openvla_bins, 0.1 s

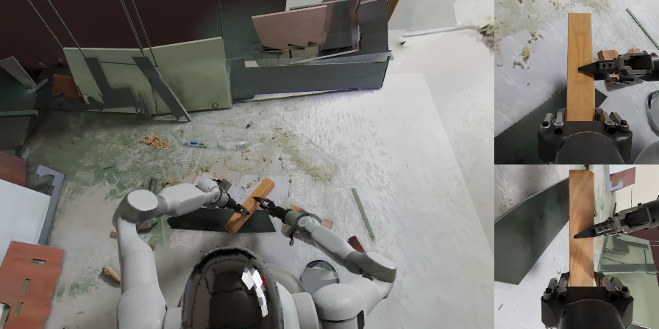R 44 172 1478, -72 -31 62, -34 -61 -71, 46. L -9 221 1463, 50 39 77, 69 35 -63, 48. Camera 1541, -1 -42 -91

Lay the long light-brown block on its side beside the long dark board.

128 129 127 128 126 127 191 128 128 128 128 128 128 7
